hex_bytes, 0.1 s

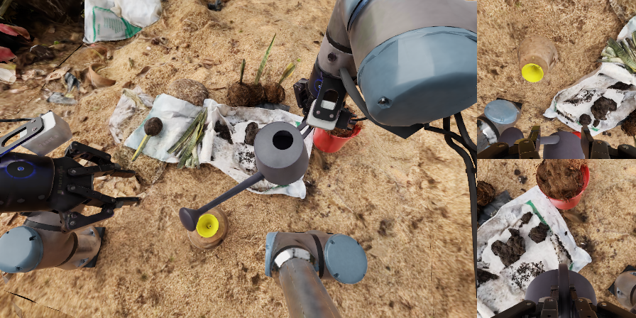R 166 386 255, 5 100 2, 64 -2 -77, 14. L -210 347 87, 53 83 16, -28 0 96, 48. Camera 788, -1 93 38, 100 1 0

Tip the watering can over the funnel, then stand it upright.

7FB800804800800800FFF80080080080080080074E
